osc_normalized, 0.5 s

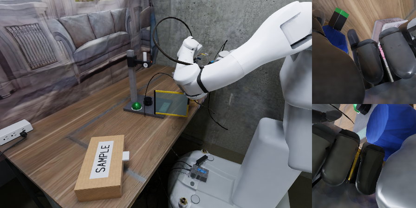R 406 -225 107, 90 33 -27, 35 -94 1, 87, tips -56 -112 235, -55 -218 235, -13 -141 136, 7 -140 130, 21 -146 122. L 438 -154 165, 46 8 -88, 31 -95 8, 38, tips -62 147 220, -62 194 220, -25 149 130, -6 151 126, 10 156 118. Camera 98 807 546, 44 -74 -51, -86 -51 0

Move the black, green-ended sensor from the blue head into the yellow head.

[-0.001, 0.003, 0.001, 0.000, 0.000, 0.000, -0.91, 0.000, 0.000, 0.000, 0.000, 0.000, 0.000, 0.000, 0.000, 0.000, 0.000, 0.000, 0.000, 0.000, 0.000, 0.000, 0.053, -0.075, -0.006, 0.096, 0.147, 0.016, 0.16, 0.000, 0.000, 0.000, 0.000, 0.000, 0.000, 0.000, 0.000, 0.000, 0.000, 0.000, 0.000, 0.000, 0.000, 0.000]
